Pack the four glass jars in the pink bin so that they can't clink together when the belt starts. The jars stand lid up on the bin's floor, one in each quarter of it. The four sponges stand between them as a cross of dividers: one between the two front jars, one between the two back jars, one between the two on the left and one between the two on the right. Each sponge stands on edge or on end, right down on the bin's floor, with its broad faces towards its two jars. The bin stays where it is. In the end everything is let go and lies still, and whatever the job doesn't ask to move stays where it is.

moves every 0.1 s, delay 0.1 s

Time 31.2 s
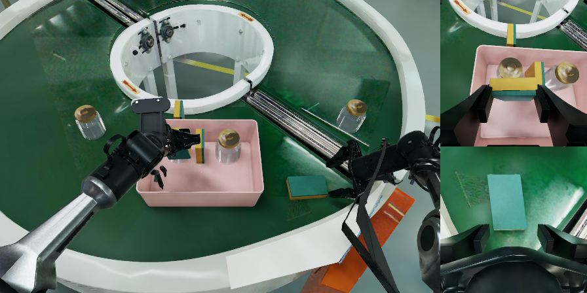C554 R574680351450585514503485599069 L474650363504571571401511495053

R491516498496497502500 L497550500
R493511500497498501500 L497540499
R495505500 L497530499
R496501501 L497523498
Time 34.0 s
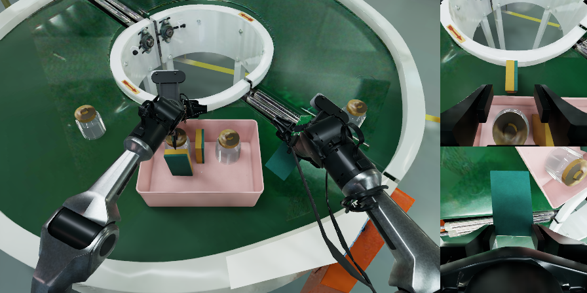C554 R545643357508580559415474547050 L475653397497569573400501495052

R434445522532473474500 L497478522507502499500
R428453519530473475500 L498475516508502498500
R433465516526476479500 L500473509507502498500
R440472514522479482500 L501471505507502497500
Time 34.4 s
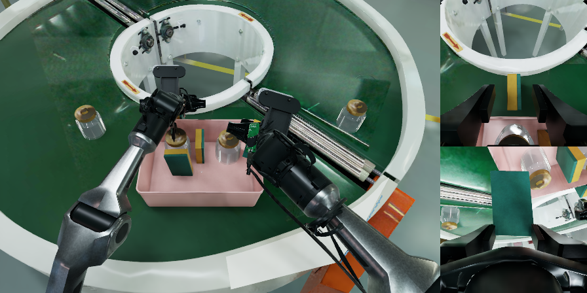C554 R524635359506565576402490516050 L474656403497568573400500497049

R455475513519484487500 L501470504507501497500
R467475512517487490500 L501469503508501497500
R480474512515491494500 L501469503508500497500
R489472513514493496500 L501469503508501497500
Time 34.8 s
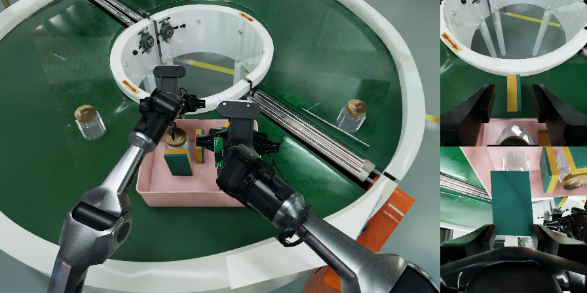C554 R513637359503560580400498505050 L474656403498569573400500497049

R493471513513494497500 L501471503507501497500
R494471513513495497500 L501476503506500498500
R495471513513495498500 L500486502504500499500
R495472513513495498500 L501494501
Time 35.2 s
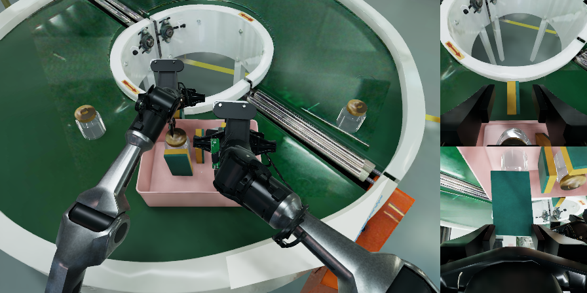C554 R512636360502558581400499504050 L475649404500565576400502498049

R496475511511495497500
R499480508509497498500
R501485505506499498500 L500504500
R503491503504500498500 L500503500
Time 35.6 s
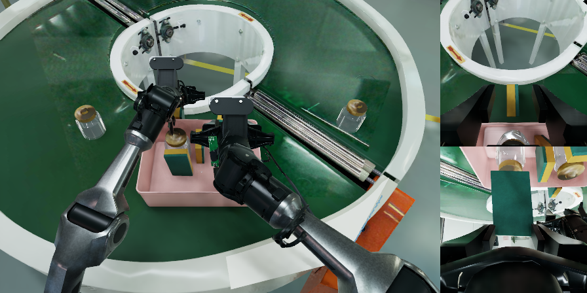C554 R511632362499552585400500499050 L475648404500563577400503498049

R503494501 L500503500
R502497500 L500503500
R501498500 L500502500
R501499499 L500502500
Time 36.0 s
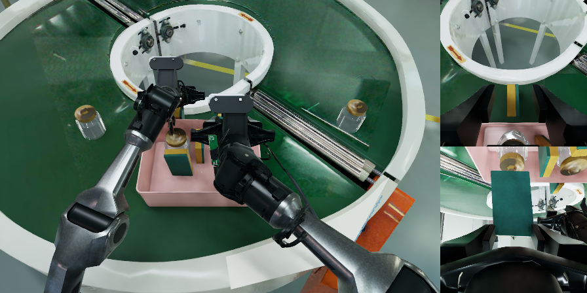C554 R511630363500550587400501499050 L475648404500563577400503498049

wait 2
R502511500 L500514501498500500500
R503523501499501500500 L500526501497500501500
R504545501498502499500 L501538503496500501500
R504562501498502498500 L501541504497499501500
R506571501498503498500 L502533506
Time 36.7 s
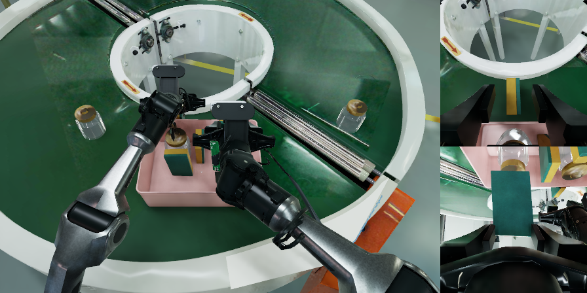C554 R512636363501550587400500501050 L475657404499566575400501497049

R506575501498503497500 L501528507
R506566501498503497500 L501520506
R506555500498503497500 L501515506
R506541499499503497500 L500508504499501500495
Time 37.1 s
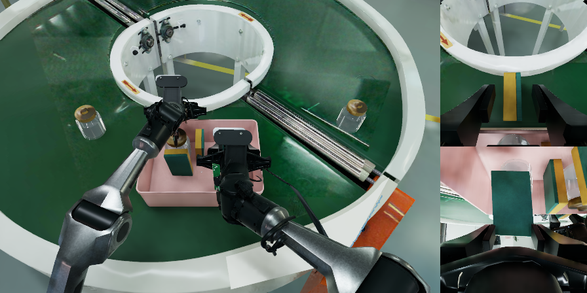C554 R513658364500550587400500501050 L475666406498567574400501497049

R506532499499503497500 L500504502499501500495
R505526499499503497500 L499500501500500500492
R505523499499502497500 L499500500500500500492
R508518498499503497500 L499499499500500499492
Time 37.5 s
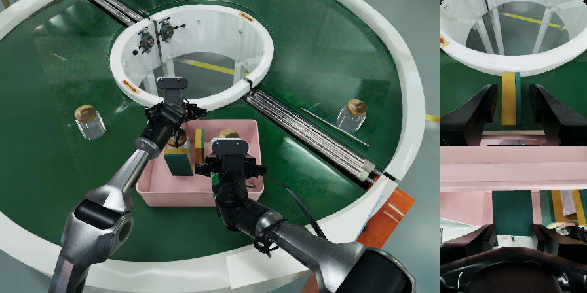C554 R510664364498550587400498498050 L475667406498567574400501497039

R510514498499504496500 L499500500500500500492
R512511499499505496500 L499500499499500500492
R513511499499506496500 L499500499499500500492
R514511499499506496500 L499494499500500500492
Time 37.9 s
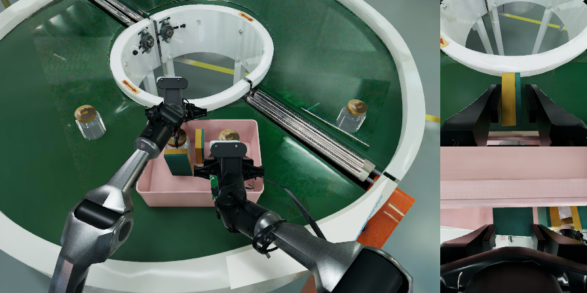C554 R510665363496550587400498497050 L475667406499567574400501497027

R514510499499506496500 L500489500500500499492
R513508499499505496520 L501478499501500499492
R511505500500504497520 L501468500503501499492
R507503500500503498513 L501457499505502499492
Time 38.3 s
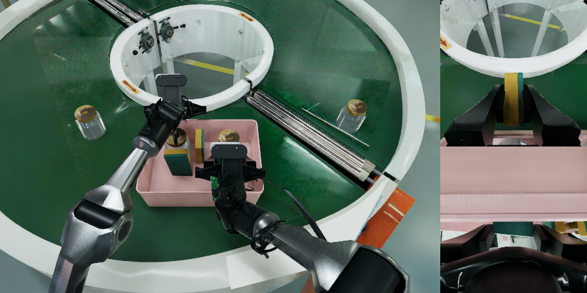C554 R512667363500550586400501500067 L475662406499566575400502497017

R504503499 L501448498508502498493
R497493497500499501500 L501439497510503497494
R492483495499497502500 L502433497513503496494
R490466491500496502500 L505439493512503496495
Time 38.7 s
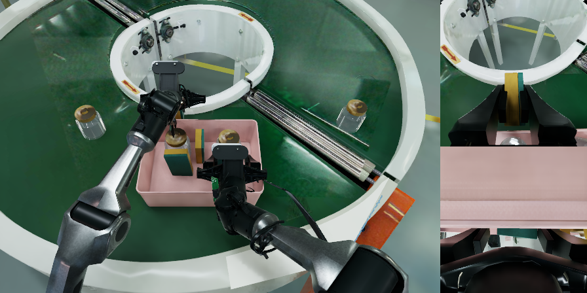C554 R513667363502551586400502501069 L475650406501562579400503499014

R489448489502495503500 L508448489510502497506
R498442495504497503500 L514462480505502497500
R508446501504500502500 L519474473501501498500
R530461515500505499500 L526485461498501499500
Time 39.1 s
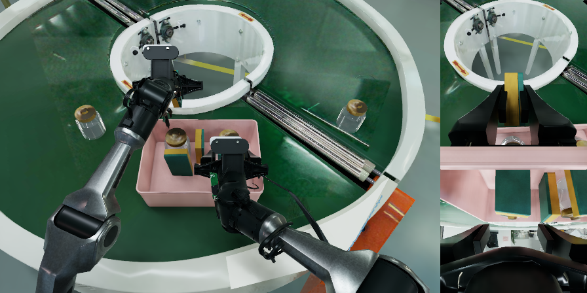C554 R512656360500551586400501500069 L475635403504556583400506501014

R547472527497508497500 L529492451495500499500
R563481536494510496500 L528499445494499500500
R569485539492510496500 L526502443493498501500
R570489540491508498500 L523506442493498502500
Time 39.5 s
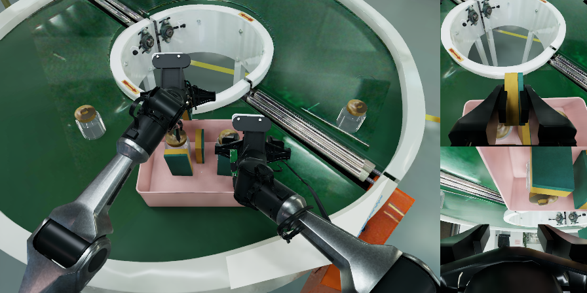C554 R529650367513556582401506512069 L483632387504560580400507500014

R569494542490506499500 L520509441493498503500
R568497543491504501500 L516511443494498503500
R567496544493502502500 L513512446495498504500
R568493545496500503500 L509512455496498504500
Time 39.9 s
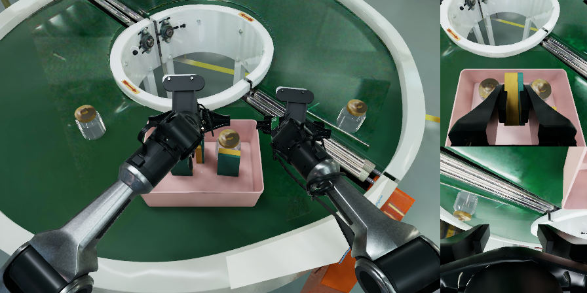C554 R555650378525568569404512524069 L490631367503565576400506499014

R569490545498498505500 L506513464497498505500
R570487545502496506500 L503513475498497505500
R572484544505495506500 L500513482498497505500
R574480542508494506500 L499513490498498505500
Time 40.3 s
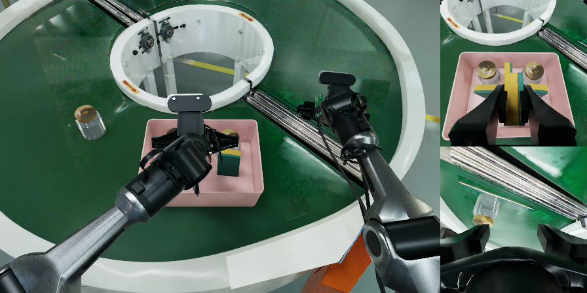C554 R581654388525577559404511526069 L493631355503566575400506498014

R575476540511493505500 L498513496498498506500
R568473534514493504500 L497513500498498506500
R560470529516493503500 L497513501498498506500
R542468525516494502500 L498513502499499505500
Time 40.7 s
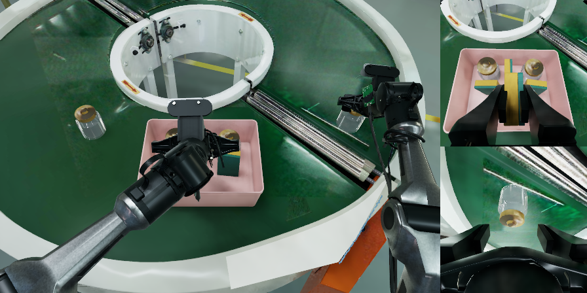C554 R606656395518580557403506523069 L493631353502566575400506498014

R528466522517495501500 L498512502499499505500
R513465519516497501500 L499512502499499505500
R503464518516498500500 L499511501499499504500
R499463519516499501500 L500509501
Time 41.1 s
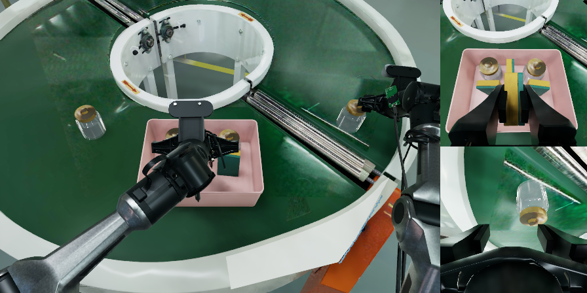C554 R617657397515580559402504519069 L493633353499566575400502497014

R498464518516499501500 L500505500
R498464518516499501500
R498464518516499501500
R500466516515499500500
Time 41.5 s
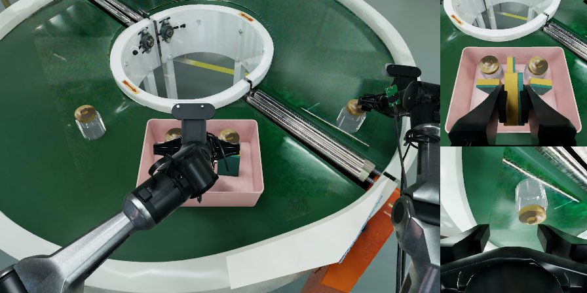C554 R616656398513579561402502518069 L493634353499567575400501497014

R502469513513500499500
R503476510510500498500
R502483507507501499500
R501491504504500499500
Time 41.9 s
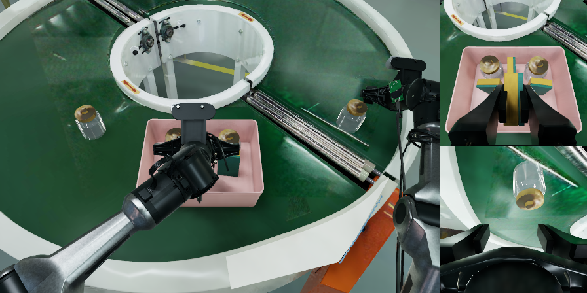C554 R616650401513573567402501518069 L493634353498567575400501497014

R501496502
hold
hold
hold
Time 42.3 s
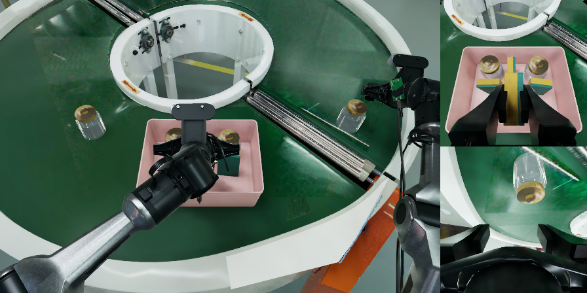C554 R616648402514571569402501518069 L493634353498567575400501497014

R494513507 L499512501
R488525515 L499525501499499500500
R482539522 L499547502
R477555525 L500560502500499500500
R481555521497499501500 L500561502
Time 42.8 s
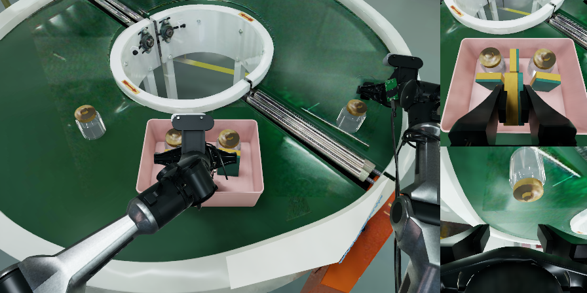C554 R613654407514569571402501518069 L491647352496568573400499495014

R486548516497499501500 L500556502500500500500
R494535511 L502541502
R499525508 L503530502
R498516505 L503520502
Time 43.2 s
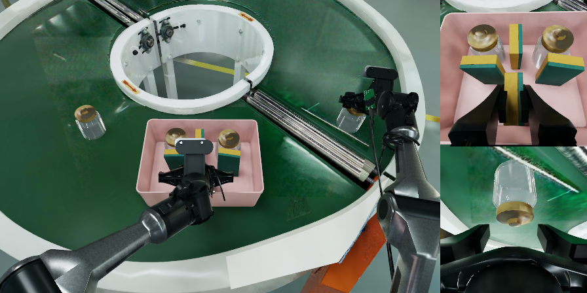C554 R609666411512571570401501517069 L491662353496568573400499495014

R498509503 L503514501500500499500
R497504502500501500495 L501508500
R497503501499501500495 L499505500
R497504501499500500492 L497503500
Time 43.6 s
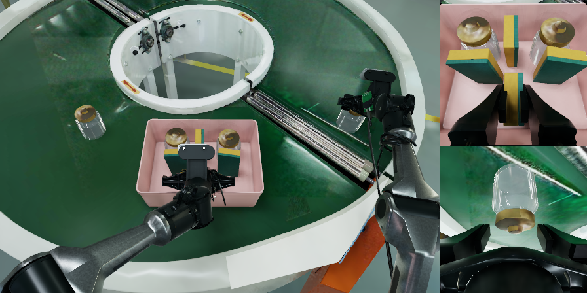C554 R610668412512571570402500517067 L492666353498567574400500496014

R497505501499500499492 L497502500
R497506499498500499492 L496502499
R498506499498500500492 L496503499
R500494501500500500492 L497502499499499500525
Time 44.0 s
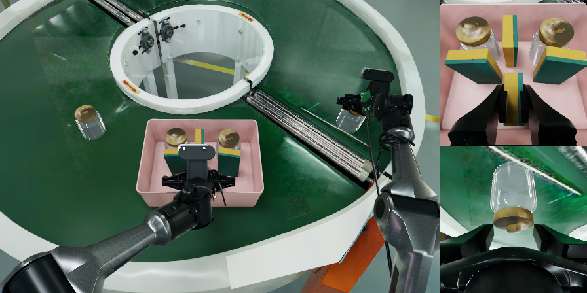C554 R609668412513570570402501518057 L493666353498567574400501497014

R500484502502500500495 L497502499499499500525
R500470500503500499495 L497502500500499501515
R500457499505500499506 L498501500
R496445498508500499500 L500491499500500499500
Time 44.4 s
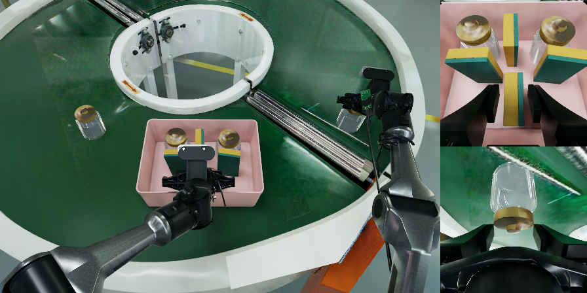C554 R609666412513571569402501517057 L492667353498568574400500496038

R494438498511499498500 L503482498501501499500
R480444494509498499500 L504465495502502499500
R467447490507497499500 L505447493503501498500
R450454483504496500500 L499443497503500498533
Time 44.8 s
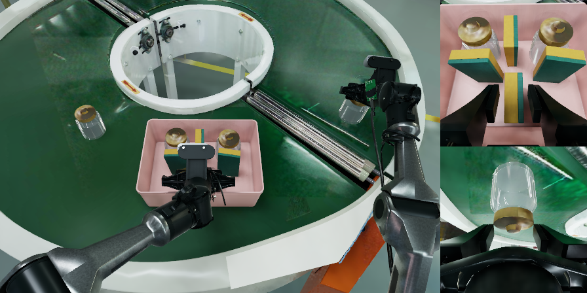C554 R606655411513568572401501517057 L493663352498568574400500497038

R439463477501495501500 L492448501502499499533
R433471472500494501500 L473464515499496501520
R433475469499493501500 L459476526496494503500
R436478466500493500500 L442485537494492503500
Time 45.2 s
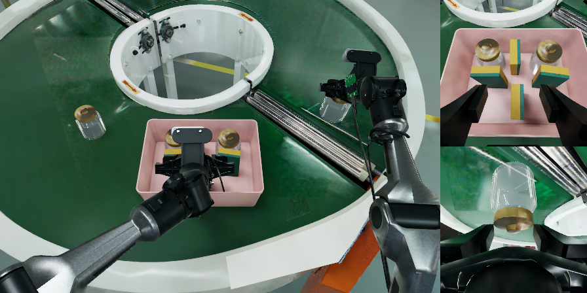C554 R585647404507570571401500510057 L489650353495568573400500494070

R439480466500493500500 L435491542492491503500
R440482464501493499500 L433497544491493502500
R439484465501492499500 L434498545491495501500
R439486463501492499500 L435498545493497499500
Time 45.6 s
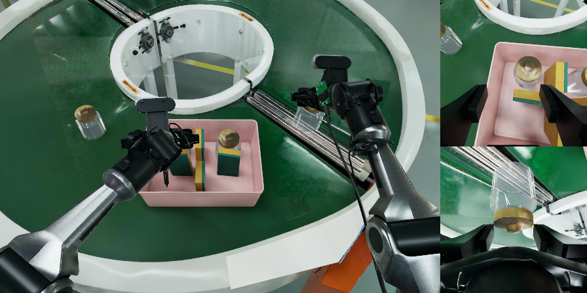C554 R561643390500573568400500500057 L463648368483576563402494481070

R440488463501491499500 L436496545495498498500
R442490461502491499500 L436494545498500496500
R443492460502491499500 L435493544500501495500
R444493458502490499500 L434491542502503495500
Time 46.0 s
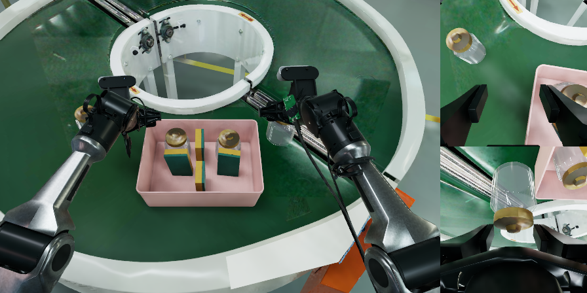C554 R540640376493574567401500489057 L440651381482581555403493478070

R444493458502490500500 L434489540504503495500
R447493458503490500500 L433488537506505495500
R449494458503490500500 L433486534508505496500
R458495464503491499500 L442484528510506496500
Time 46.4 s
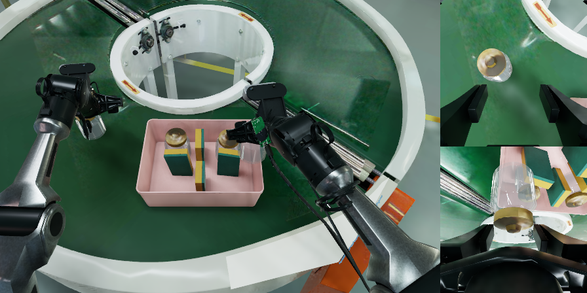C554 R523638362485573566402499479057 L418653391484583553402495479070

R465497470503492499500 L450481523511506497500
R477498480503494499500 L467479518511505497500
R485500487503496498500 L481476515511505497500
R493501496502498498500 L495474512511504497500
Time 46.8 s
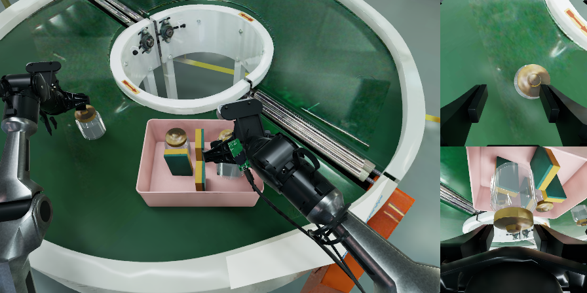C554 R511636350478572566405498470057 L397657395487583554402496482070

R499502502502499498500 L503472511511503497500
R502502505502500498500 L507471511511502497500
R503503506502500498500 L508471511511502497500
R502502506502500498500 L508471511511502497500
